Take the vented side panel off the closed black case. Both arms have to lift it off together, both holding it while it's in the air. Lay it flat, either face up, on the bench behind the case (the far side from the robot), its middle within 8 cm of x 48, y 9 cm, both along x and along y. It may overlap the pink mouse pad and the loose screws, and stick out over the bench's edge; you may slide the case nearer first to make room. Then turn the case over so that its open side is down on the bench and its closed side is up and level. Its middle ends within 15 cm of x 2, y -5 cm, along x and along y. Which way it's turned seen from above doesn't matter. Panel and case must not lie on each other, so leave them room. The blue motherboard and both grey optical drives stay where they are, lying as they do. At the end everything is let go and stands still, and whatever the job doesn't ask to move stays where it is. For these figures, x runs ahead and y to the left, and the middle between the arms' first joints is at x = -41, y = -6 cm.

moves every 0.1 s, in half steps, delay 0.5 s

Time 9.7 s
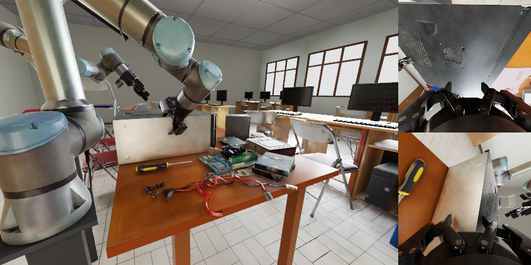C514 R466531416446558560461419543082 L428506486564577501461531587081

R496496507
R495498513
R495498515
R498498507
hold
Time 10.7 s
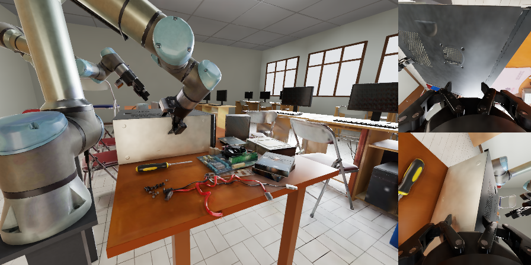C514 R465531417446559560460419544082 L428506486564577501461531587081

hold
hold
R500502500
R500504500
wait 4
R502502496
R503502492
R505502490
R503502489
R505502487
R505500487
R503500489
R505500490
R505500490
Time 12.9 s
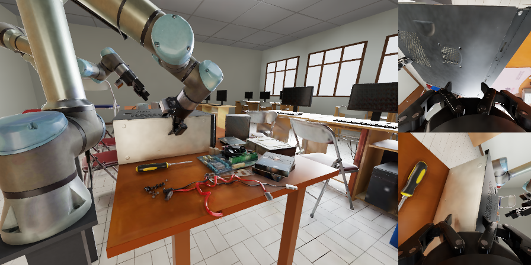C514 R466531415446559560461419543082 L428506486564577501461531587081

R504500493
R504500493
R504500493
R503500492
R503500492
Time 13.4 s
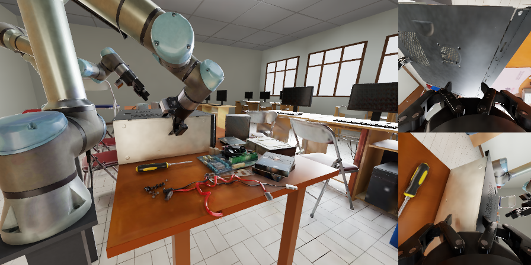C514 R466531413446559560461419543082 L428506486564577501461531587081

R504500493
R502500496
hold
hold
hold
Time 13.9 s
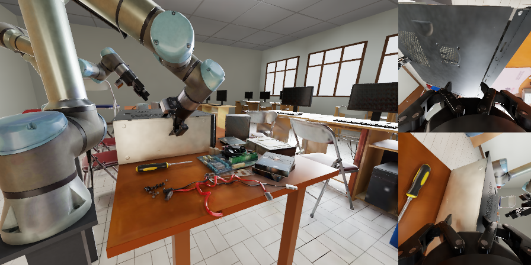C514 R467531412446559560461419543082 L428506486564577501461531587081

hold
R501502499
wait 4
R503502494
R505502490
R505502490
R505500490
R505500490
R505500487
R505502490
R505502490
R503500492
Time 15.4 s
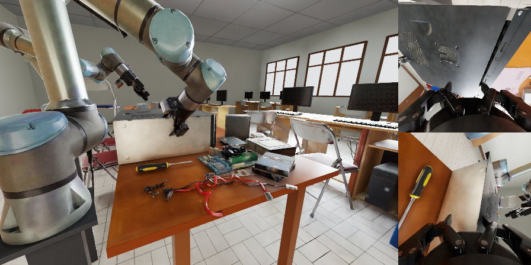C514 R467531411446558560461419543082 L428506486564577501461531587082

R503500492
R500500500
R500500500
R498498504
R495498513
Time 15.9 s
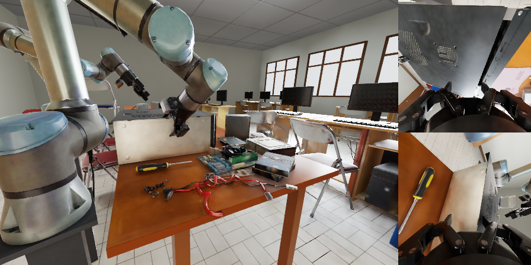C514 R468531409446558560461419543082 L428506486564577501461531587082

R495498515
R497498508
hold
hold
hold
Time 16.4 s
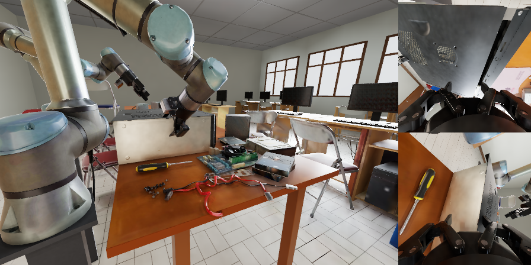C514 R468531409446559560461419543081 L428506486564577501461531587082

R500502500
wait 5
R500502500
R500504500
hold
hold
hold
hold
R502502496
R503502492
R505502490
R503502489
R500500500
hold
R497496506
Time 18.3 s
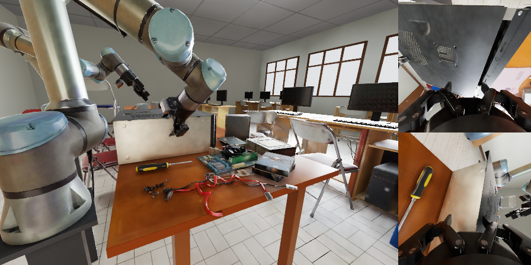C514 R467531410446559560461419543082 L428506486564577501461531587082

R497498511
R497500514
R498500507
hold
hold
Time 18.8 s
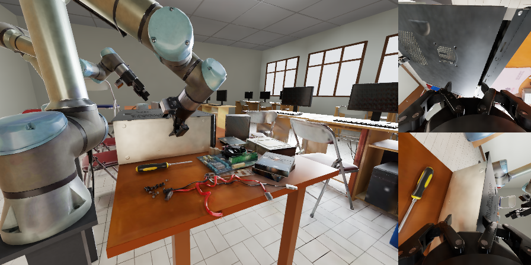C514 R467531410446559560461419543082 L428506486564577501461531587082

hold
hold
R500500500
R500502500
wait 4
R500502497
R503502494
R503502494
R503502492
R503500492
R505500490
R504500493
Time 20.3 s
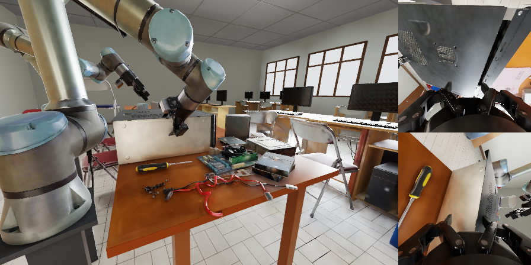C514 R467531411446559560460419543082 L428506486564577501461531587082

R504500493
R504502493
R504502493
R503502494
R504500493
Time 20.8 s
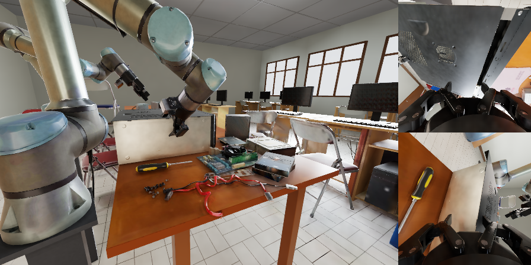C514 R467531410446559560461419543082 L428506486564577501461531587082

R504502493
R504502493
R503502494
R503502494
R504502493
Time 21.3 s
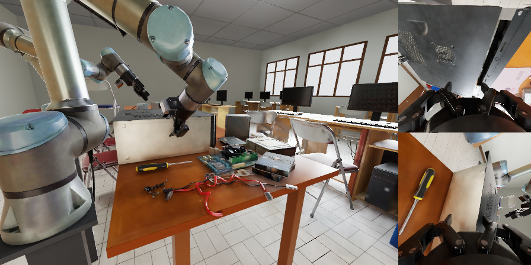C514 R468531408446558560461419543082 L428506486564577501461531587082

R504502493
R504502493
R503502494
R503502494
R503502497
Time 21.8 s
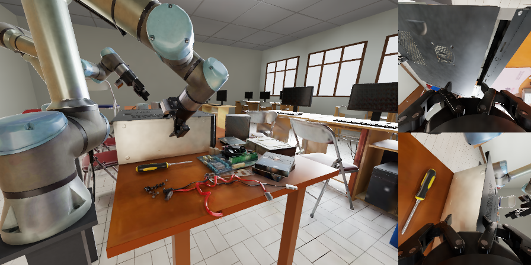C514 R468531408446558560461419543082 L428506486564577501461531587082

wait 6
R499488499495504494500 L517522503500502500500
R496476498489510491500 L534544507500504500500
R487472501479520481500 L545562510500506503500
R483478499470526474500 L542558510
R479480501463532466500 L534546507500504500500
R477480499462534465500 L528536504
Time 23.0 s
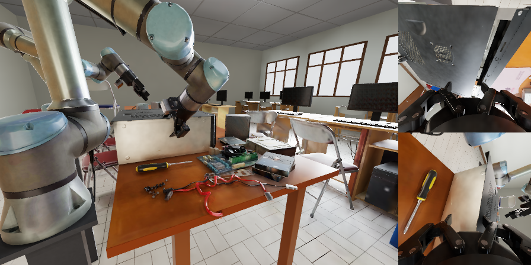C514 R469531407446559560461419544082 L428506486564577501462531587082

R477480502463534466500 L523530501
R479480501466532469500 L523530501
R483484502471526475500 L521528499
R484490501477520478500 L520528501
R490498504485512487500 L511516500
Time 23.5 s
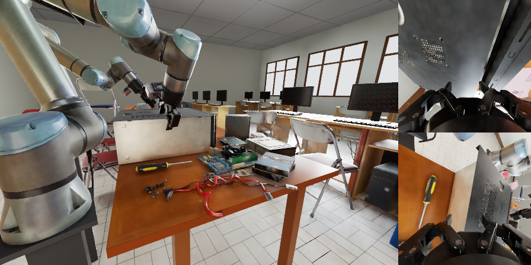C514 R466526406470579554457439566081 L437517487564577499465531588082

R493504507490508493500 L506506500
R494510511
R494514514
R495510510
R498506504
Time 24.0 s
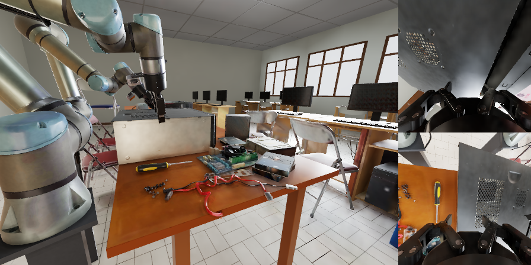C514 R461522407498593536463466586081 L441523487564577498465531588082

hold
hold
hold
hold
R500500500500500500475 L500500500500500500482
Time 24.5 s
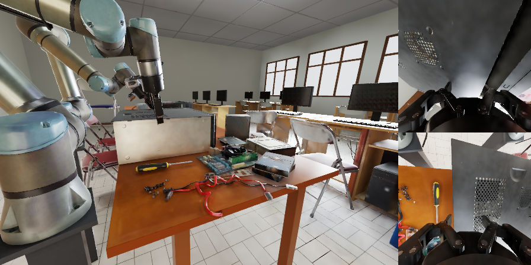C514 R460524409501594533465469588081 L442524487564577498465531588082

R500500500500500500475 L500500500500500500482
R500500500500500500475 L500500500500500500483
R497498503503500500490 L499500499499502501495
R496498501 L499500499
R494498500
R500500500500500500500 L500500500
R500500500
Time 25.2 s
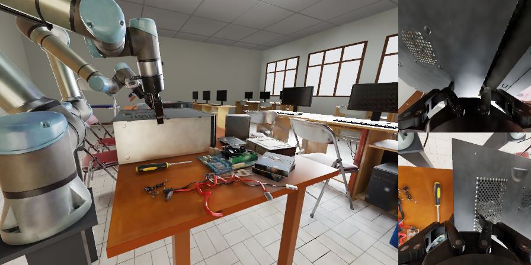C514 R461524408502595533465470589063 L442524489564577499464531588067

R502498496 L500500500
R502498496
hold
hold
R500498503
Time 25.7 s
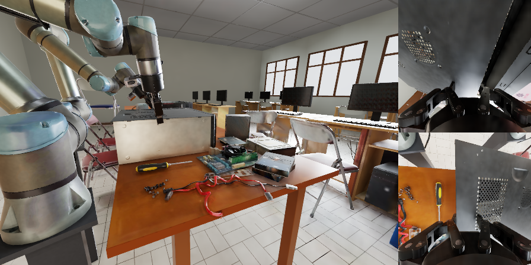C514 R461524407502594533465470589056 L441523489564577498465531588064

L500500497
R498498504
R498498504 L502500496
R498498504
L502500496
L502500496
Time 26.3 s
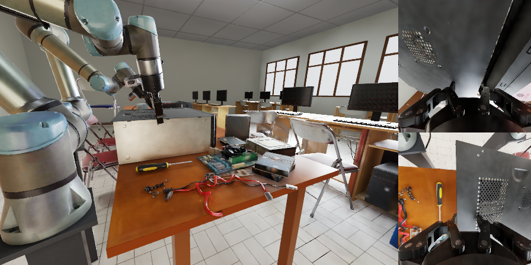C514 R461524406502595532465470589056 L442523489564577498465531588064

L502500496
L502500496
L502500496
L502500496
L502500496
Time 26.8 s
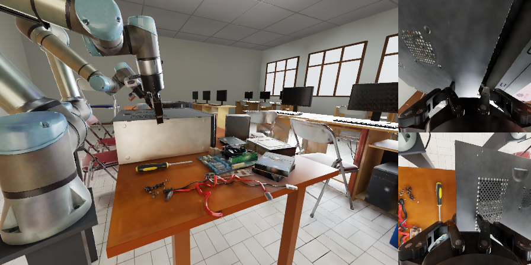C514 R461524406502595532465471589056 L442523489564577499464531588064

L502500496
R498498504 L500500494
R500498506 L502500493
R500498506 L502500493
R498498504 L502500493
R498498504 L502500493
R498498504 L502500493
R498498504 L502500493
R498498504 L502500493
R498498504 L502500493
R498498504 L502500493
R498498504 L502500493
R498476504 L502478493
R498456504 L502456493
R498438504 L502440493
R498440504 L502442493
R498462504 L503462494
R500482506 L503482494
R498498504 L503498494
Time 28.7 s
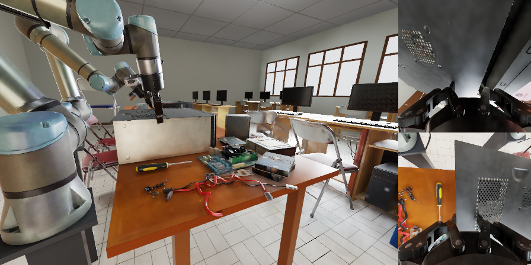C514 R461522406502595532465471589057 L441522489563577499464531588064

R498498504 L502498493
R498496504 L502498493
R498498504 L502498493
R498498504 L502498493
R498498504 L502498493
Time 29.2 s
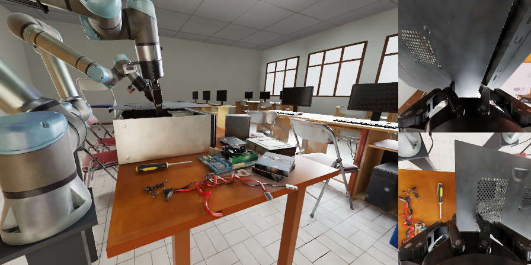C514 R461514406502595532465471589057 L441513489563577499464531588064

R513496529 L518498519
R529496555 L534498542
R551496589 L557498578
R562496604 L565500593
R568496617 L574500606
R570496618 L574500606
R568496620 L574500606
R568496620 L573500604
R568496617 L573500604
R568496620 L574500606
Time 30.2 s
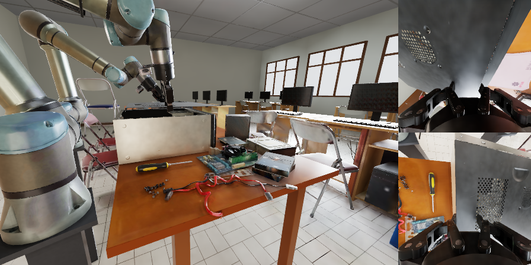C514 R471514422502595532465471589057 L451513504563577499464531588064

R568498620 L574502606
R568498620 L574502606
R567498618 L574502603
R567496618 L574502603
R565496620 L573502604
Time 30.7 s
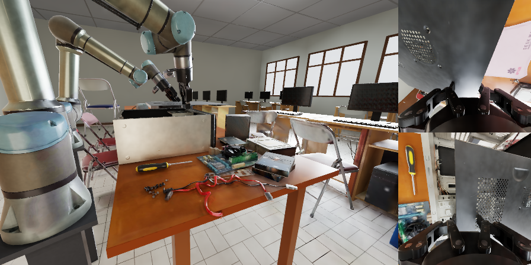C514 R487513448502595532465471589057 L468513530563577499464531588064

R565496620 L576502604
R565498620 L576502604
R565498620 L574504603
R565498620 L576504604
R565496620 L576502604
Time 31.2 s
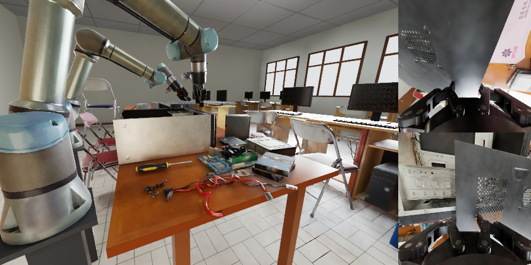C514 R504513474502595532465471589057 L484513556563577499464531588064

R564498618 L577504603
R563500620 L574506603
R555524605 L566530589
R544546591 L556552574
R521578554 L534584537
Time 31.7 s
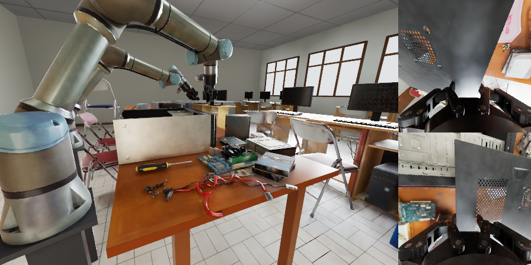C514 R520513500502595532465471589057 L501513582563577499464531588064

R505594528 L519600512
R493604510 L509610492
R493604510 L507608490
R493604510 L506610489
R493606510 L506610489
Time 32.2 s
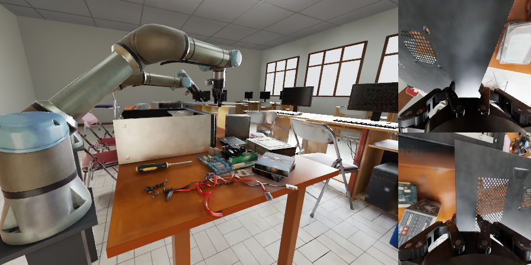C514 R534519522502595532465471589057 L515519604563577499464531588064

R491592508 L507598490
R491580508 L506586489
R491560508 L506564489
R494548508 L506552489
R494534508 L507540490
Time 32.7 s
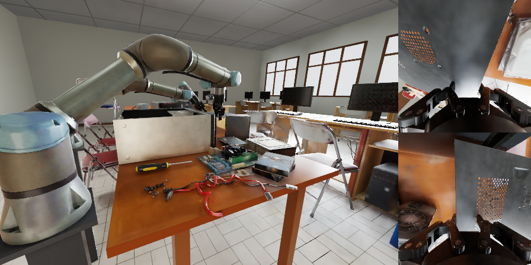C514 R535542523502595532465471589057 L515542606563577499464531588064

R491534508 L507538490
R491520508 L506524489
R491506508 L506512489
R493498507 L506502489
R494496508 L509500489
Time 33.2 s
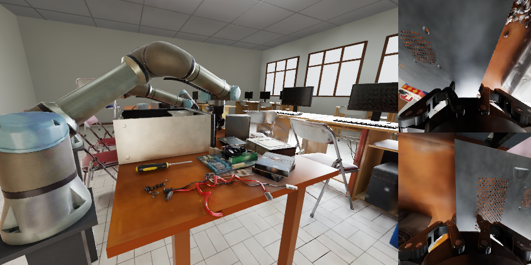C514 R535558524502595532465471589057 L515558606563577499464531588064

R494496508 L507500490
R493496510 L507500490
R491498508 L506502489
R491498508 L506502489
R493498507501498501531 L506502489499502499524
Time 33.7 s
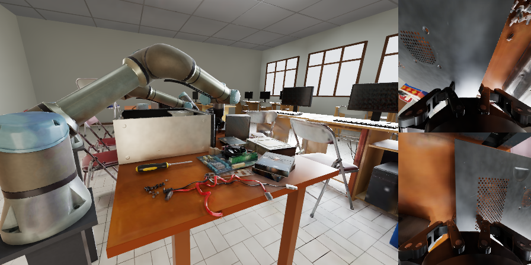C514 R535562524502595532465471589057 L515562606563577499464531588064

R494496508503498500530 L507500490499502499524
R494496508503498500530 L507500490500502500523
R498498504500500500517 L503500497500500500510
R497498503 L503504497
L501502499
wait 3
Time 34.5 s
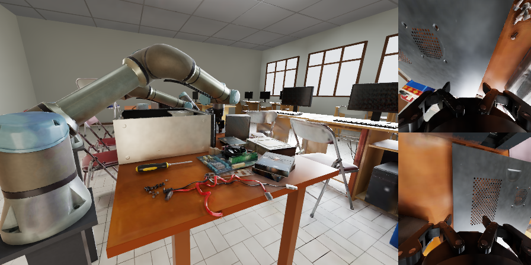C514 R534562524502595532465470589085 L516562605564577498465531588088

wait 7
R503470497 L487474501
R503442494 L474448502
R502394493499502501500 L455410484495498510494
R500368492500502506500 L446392468491494517494
R492350491500502511500 L447408420481492532495
R483350491499502517500 L460434387472490540500
R478350485498504521500 L466458362466490548500
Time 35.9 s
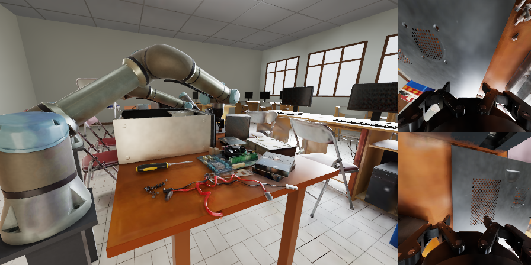C514 R534560524501595532465471589087 L515561604564577498465532588087

R478352479499504525500 L466462362463488548500
R484386439497504538495 L464472359463488548500
R488422402496504548495 L459480360463488548500
R495472365494506555495 L452496361466490548500
R498480360495506554500 L448504365466490548500
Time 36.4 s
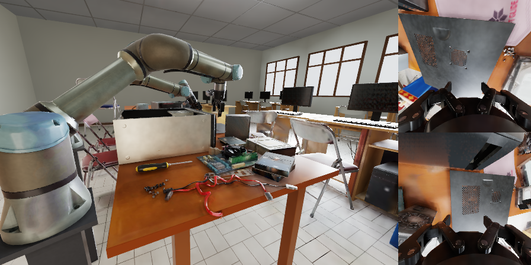C514 R532531522494595530469469590087 L505544589546588489453535581082

R499498356497506555500 L446510369467490544500
R500500357497506555500 L449508375469490543500
R499500356495508554500 L457512395473492536500
R500498357495506554500 L466506414476494530500
R499498356494506555500 L482506454487496515500
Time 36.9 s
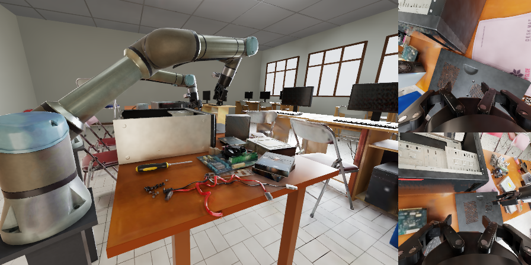C514 R528513503463589528484465592082 L495541557511593464432534566082

R502500356497506555500 L492502480496498507500
R502510359495506554500
R499518361495506554500 L500494500
R494562394496504539500 L500494500
R487598425498504527500 L500494500
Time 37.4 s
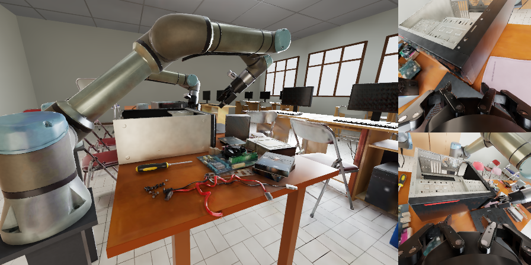C514 R528513470430566527504466594082 L485543532488582445420525554082

R483626464498502510500 L500494500
R484624480 L500494500
R486608494 L500496500
R487588495
R494548497
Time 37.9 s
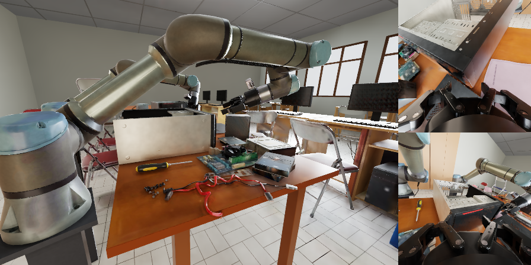C514 R527520441411535529520475595082 L484544531487582444419524553082

R497520497
hold
hold
hold
hold
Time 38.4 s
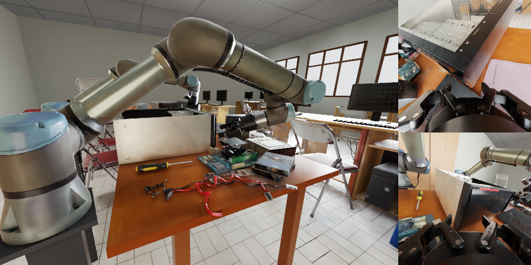C514 R523545437410533529521476595082 L484543531487582444419524554082

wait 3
R486504505 L499514490
R470510509 L495526480
R458514514 L495536472
R457514516 L495536472
R461512514 L498532474
R467510512 L496528479
R483506508 L499514487
R493502504 L500506494
